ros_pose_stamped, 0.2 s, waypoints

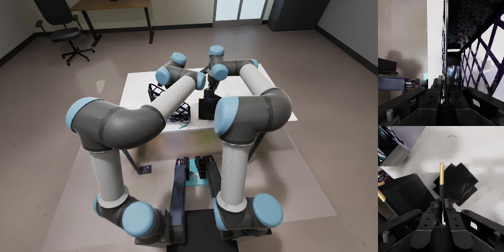R 696 -134 216, 1 0 -100, 73 -69 0, 6. L 632 158 236, 0 34 -94, 100 0 0, 3. Camera -116 44 914, 62 -1 -78, -6 -100 -3
right_pose: {position: {x: 0.6957, y: -0.1340, z: 0.2158}, orientation: {x: -0.918, y: -0.397, z: -0.003, w: 0.000}}
right_gripper: {position: 0.0062}
left_pose: {position: {x: 0.6316, y: 0.1583, z: 0.2363}, orientation: {x: -0.697, y: -0.696, z: -0.121, w: 0.121}}
left_gripper: {position: 0.0034}

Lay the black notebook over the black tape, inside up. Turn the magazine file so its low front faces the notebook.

right_pose: {position: {x: 0.6948, y: -0.1318, z: 0.2156}, orientation: {x: -0.917, y: -0.399, z: -0.003, w: 0.000}}
right_gripper: {position: 0.0000}
left_pose: {position: {x: 0.6316, y: 0.1582, z: 0.2320}, orientation: {x: -0.697, y: -0.696, z: -0.119, w: 0.125}}
left_gripper: {position: 0.0000}
